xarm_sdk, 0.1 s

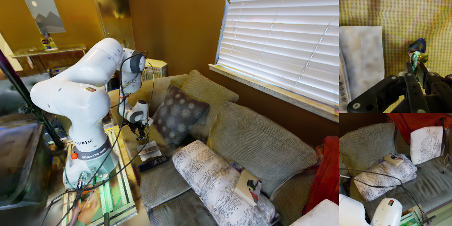R 265 355 -330, -14 3 -99, 3 100 3, 13. Camera 98 -479 517, 38 71 -59, 88 -47 -1
arm.set_servo_cartesian([265.3, 355.4, -329.9, 178.2, -8.0, 178.7])
arm.set_gripper_position(125)

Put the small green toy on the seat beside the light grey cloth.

arm.set_servo_cartesian([273.5, 371.7, -338.8, 177.1, -5.8, 178.7])
arm.set_gripper_position(0)
